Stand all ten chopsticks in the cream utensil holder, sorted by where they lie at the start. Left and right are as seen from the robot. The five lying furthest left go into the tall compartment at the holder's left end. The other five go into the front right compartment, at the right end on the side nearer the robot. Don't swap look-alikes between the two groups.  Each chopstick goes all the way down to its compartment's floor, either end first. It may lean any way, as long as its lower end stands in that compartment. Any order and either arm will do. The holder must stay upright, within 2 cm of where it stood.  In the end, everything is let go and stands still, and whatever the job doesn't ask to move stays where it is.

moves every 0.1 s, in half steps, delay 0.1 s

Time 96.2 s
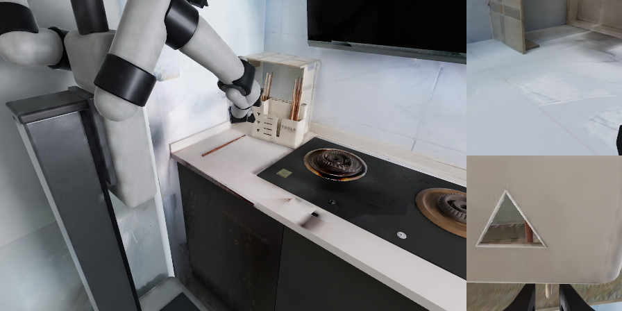C530 R530587541557493582418501557014e502546427 L473517512554560559457580458089e373470441

hold
hold
R489502483494500506500
R477502464487502510500
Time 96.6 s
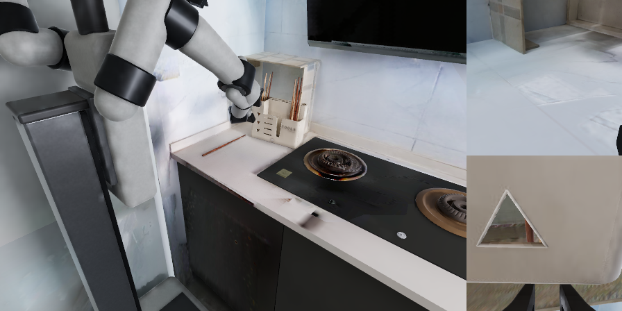C530 R529587541557493582418501557014e503545426 L473517512554560559457580458089e373470441

R464512451470504521500
R471524442458508529500
R463536453456508532500
R457552464456508532500
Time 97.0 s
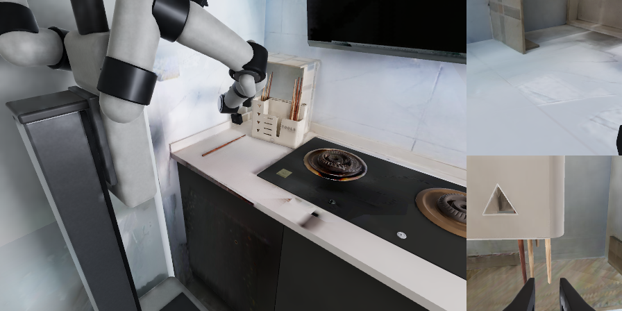C530 R520590534557517581418498558014e509536420 L473517512554560559457580458089e373470441

R451566478456508535500
R446574488456506535500
R451578498456508535500
R446584502455506537500
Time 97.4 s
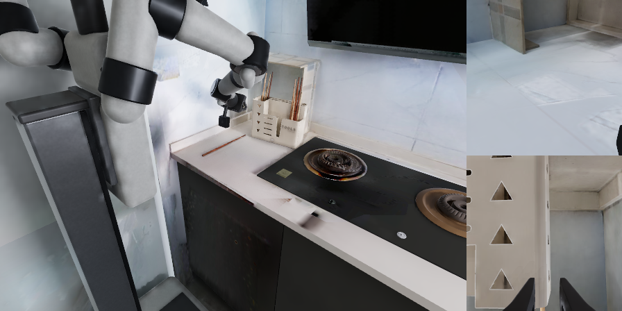C530 R511604528551558563423499564014e509532421 L473517512554560559457580458089e373470441

R453596501455506537500
R463598502455506537500
R470582501463504530500
R470562501473502524500
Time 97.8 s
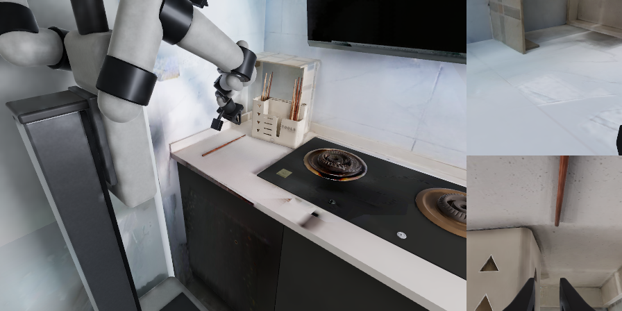C530 R505622528536585538427501568014e502538431 L473517512554560559457580458089e373470441

R476546498486500514500
R479538495497498506500
R485524495
R494512494
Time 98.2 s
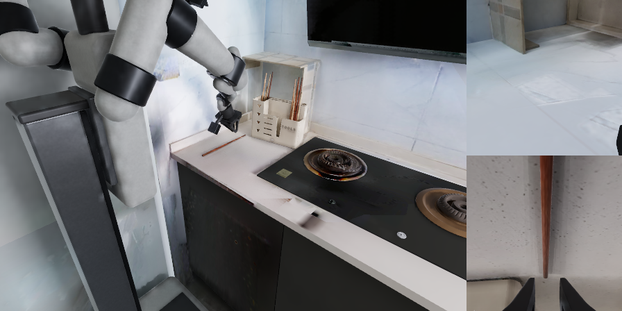C530 R501631528528591530427500568014e495542436 L473517512554560559457580458089e373470441

hold
hold
hold
R501514501
R500526503
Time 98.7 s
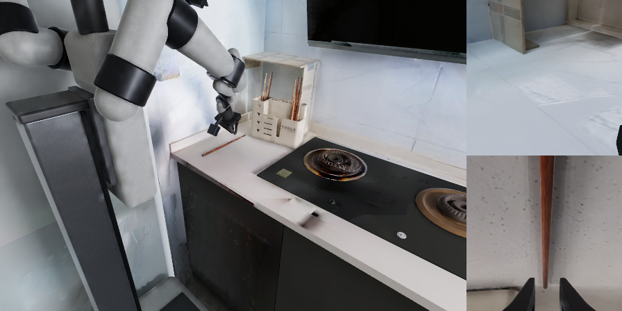C530 R501632528528591530427501568014e495543436 L473517512554560559457580458089e373470441

R494536497
R485538493
R489530494
R494522494
